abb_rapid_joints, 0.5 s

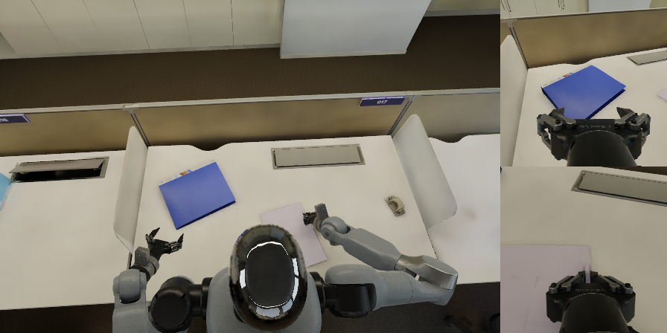R joints -53 24 -25 113 75 -26 29, 425 -255 13, 56 16 -81, 27 -96 0, 9. L joints 128 -72 -75 -137 -29 30 32, 308 333 199, 80 -23 -55, -28 -96 -1, 102. Camera -108 33 1344, 52 -2 -85, -5 -100 0
T_ROB_R: MoveAbsJ [-52.8,24.0,-25.1,112.8,74.8,-26.1,29.0], vmax, fine, tool0;
T_ROB_R: g_MoveTo 8.7;
T_ROB_L: MoveAbsJ [128.2,-71.8,-75.0,-137.0,-28.5,29.8,32.0], vmax, fine, tool0;
T_ROB_L: g_MoveTo 101.8;

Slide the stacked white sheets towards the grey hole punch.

T_ROB_R: MoveAbsJ [-51.0,21.5,-22.3,115.4,80.6,-28.9,31.9], vmax, fine, tool0;
T_ROB_R: g_MoveTo 0.0;
